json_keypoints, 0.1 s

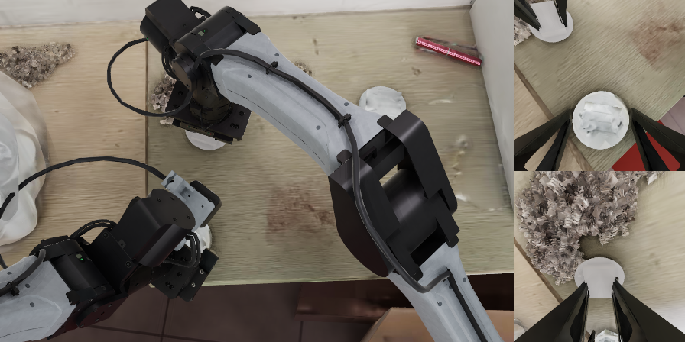R 380 42 19, 8 10 -99, -29 -95 -12, 34. L 222 70 16, 44 -33 -83, -61 -80 -1, 81. Camera -1 -12 839, 36 -1 -93, 0 -100 1
{"right": {"points": [370.0, 30.7, 138.4, 387.5, 67.9, 22.5, 371.9, 16.8, 16.3]}, "left": {"points": [169.2, 109.6, 115.9, 191.8, 29.9, 15.5, 253.1, 110.1, 16.3]}}

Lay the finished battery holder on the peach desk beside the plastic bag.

{"right": {"points": [370.5, 26.3, 120.1, 379.4, 53.6, 1.5, 367.0, 12.0, -1.0]}, "left": {"points": [168.6, 109.3, 114.2, 190.1, 29.7, 13.2, 251.4, 111.4, 13.5]}}
